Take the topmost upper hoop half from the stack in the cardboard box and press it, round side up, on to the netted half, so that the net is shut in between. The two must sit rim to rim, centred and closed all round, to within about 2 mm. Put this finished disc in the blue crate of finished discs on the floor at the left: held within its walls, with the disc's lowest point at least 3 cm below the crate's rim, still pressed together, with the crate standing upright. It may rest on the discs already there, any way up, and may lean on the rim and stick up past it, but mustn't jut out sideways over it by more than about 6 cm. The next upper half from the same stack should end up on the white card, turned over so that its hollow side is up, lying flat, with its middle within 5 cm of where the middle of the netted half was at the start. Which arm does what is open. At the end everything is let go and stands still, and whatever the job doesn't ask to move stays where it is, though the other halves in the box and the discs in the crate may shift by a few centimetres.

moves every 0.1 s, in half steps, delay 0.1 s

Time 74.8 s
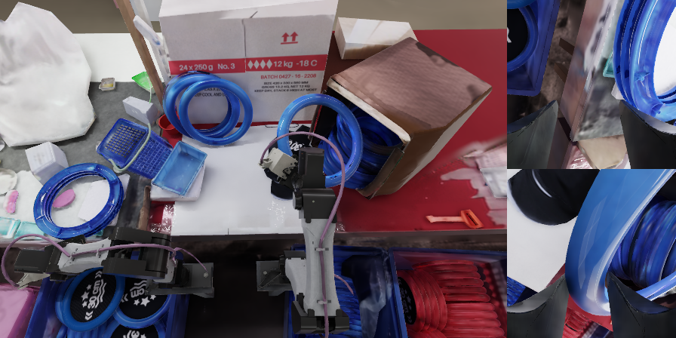C561 R541681345496570571554442561036 L363727300452583530471453583062

R460514503510500527490 L549476562514530499500
R455514504511500531490 L556470573516534499500
R464514497506498525490 L541478556514528499500
R464512497506498527490 L545480556514528499500
R462512503508498529490 L555480561514532497500
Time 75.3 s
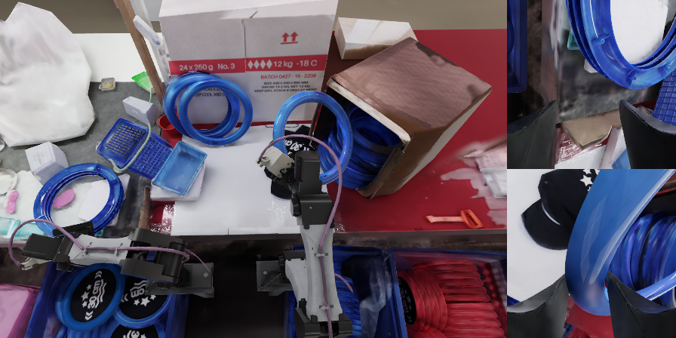C561 R535681348488563577562445556036 L370719310454578542486446583062

R457510506509498533490 L562476568514536497500
R453512504507498537490 L566474568516538495500
R451510504507498539490 L568476568517540493500
R454510500505498537490 L565478564517538493500
R454508500505496537490 L567476562517540493500
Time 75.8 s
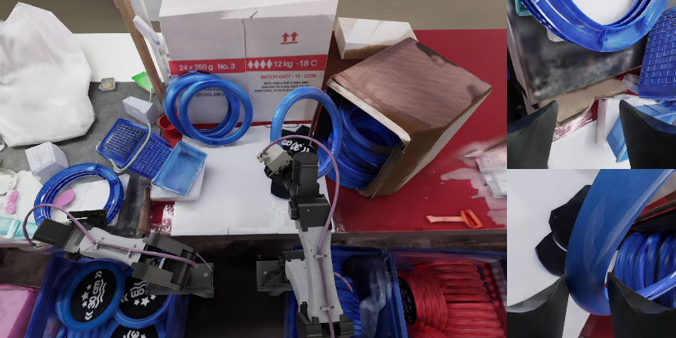C561 R528681352477552582574454550036 L382714323465574558504440580062

R454508500505496539490 L571474560515542493500
R458508498503496536490 L565476556515538493500
R454508496501494536490 L568470554516540495500
R452504496503494538490 L572468552517540493500
R456504494503492534490 L566470548515538493500
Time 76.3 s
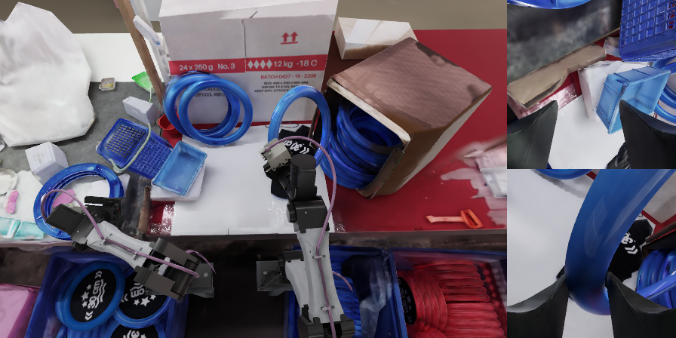C561 R521679355467540585582468547036 L396711333482571568519434573062

R457504492501492536490 L568468544515538491500
R455502492501490538490 L574464545515540491500
R459504490499490534490 L565462540515538493500
R457502488499488536490 L567458538515540491500
R455500488501488540490 L573458536515542489500
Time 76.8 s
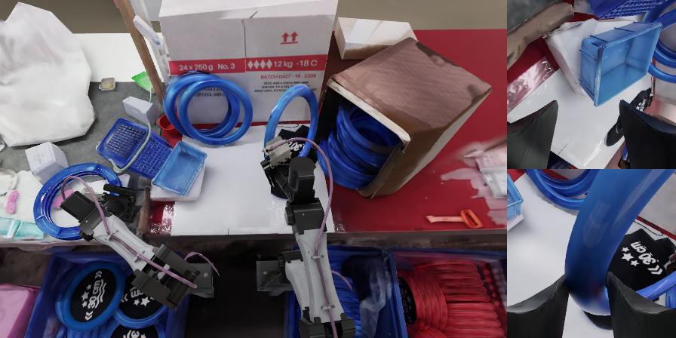C561 R514677357458528586586484548036 L410708339502568573529430565062

R459502486499488534490 L564462532515536489500
R458502480497486536490 L566464530513538487500
R453498482497482540490 L576464527510542483500
R462500481497484532490 L562468525509536485500
R458502474495482534490 L562470523510538483500
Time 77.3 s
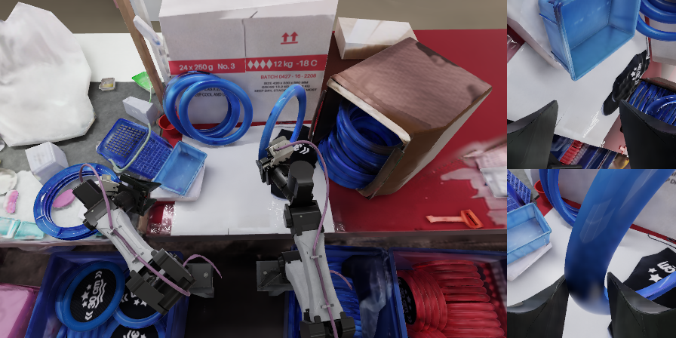C561 R508674357449515585586501552036 L423705343522565573537425556062

R454498472497480538490 L572470522508540479500
R451494466496476544490 L582470521504546474500
R449496461492472543490 L585470519503548470500
R450500455488468543490 L577474519501546470500
R450500452488466543490 L575476519499544468500
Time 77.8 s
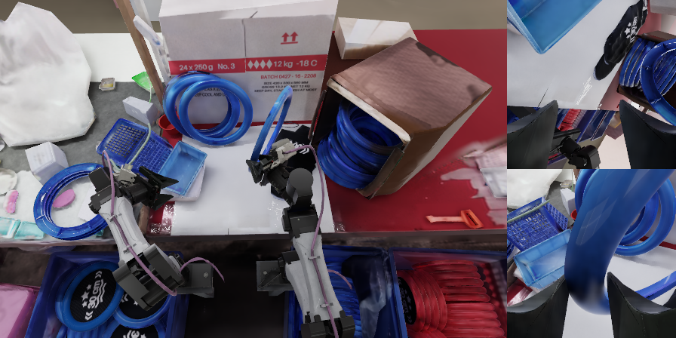C561 R500670354437497578576522562036 L439703345551562560539421548062

R453500444486464541490 L571476518497542468500
R453502438485462539490 L569478520495540465500
R459504436485462535490 L563478519493536465500
R465508439485464531490 L555480517495532467500
R471512445484468525490 L547478516498526472500
